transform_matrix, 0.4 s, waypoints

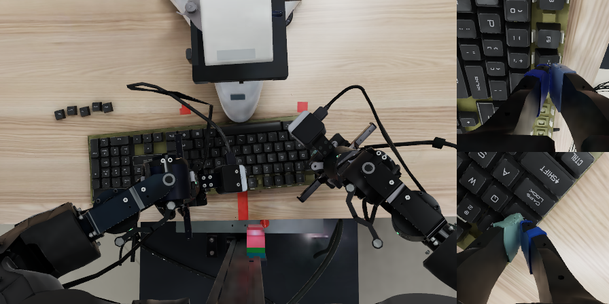R 197 -134 39, 21 18 -96, 71 -71 2, 0. L 142 87 49, -5 -5 -100, -99 -10 6, 0. Camera 147 -7 853, 7 4 -100, -1 -100 -4
right matrix: 0.679 0.705 0.205 0.197 0.682 -0.709 0.180 -0.134 0.273 0.018 -0.962 0.039; gripper: 0.000
left matrix: 0.104 -0.993 -0.053 0.142 -0.993 -0.101 -0.053 0.087 0.047 0.058 -0.997 0.049; gripper: 0.000

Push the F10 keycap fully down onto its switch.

right matrix: 0.683 0.704 0.195 0.192 0.683 -0.710 0.173 -0.135 0.260 0.015 -0.965 0.036
left matrix: 0.081 -0.993 -0.081 0.140 -0.996 -0.078 -0.045 0.087 0.039 0.084 -0.996 0.043
